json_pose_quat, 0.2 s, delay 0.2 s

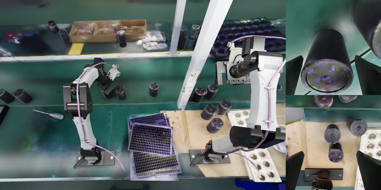R 274 -347 311, 49 0 -87, 2 -100 1, 87. L 419 286 53, 22 -23 -95, -71 -71 1, 87. Camera -154 38 892, 54 1 -84, -1 -100 -2
{"right": {"position": [0.274, -0.347, 0.311], "rotation": [0.001, 0.967, 0.011, 0.253], "gripper": 0.087}, "left": {"position": [0.419, 0.286, 0.053], "rotation": [0.066, 0.912, -0.377, 0.148], "gripper": 0.087}}

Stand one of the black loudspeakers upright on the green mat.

{"left": {"rotation": [0.067, 0.911, -0.380, 0.149], "gripper": 0.029}}
